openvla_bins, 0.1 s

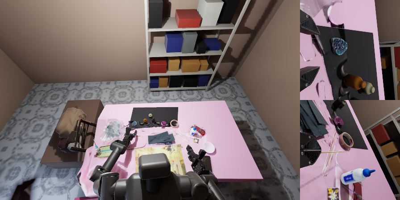R 365 440 1234, -10 -38 92, 92 32 23, 2. L -189 333 1430, 15 -24 96, 98 14 -12, 66. Camera 1385, -2 -62 -78

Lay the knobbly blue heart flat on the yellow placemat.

132 141 137 140 139 110 0 128 115 135 124 129 130 186
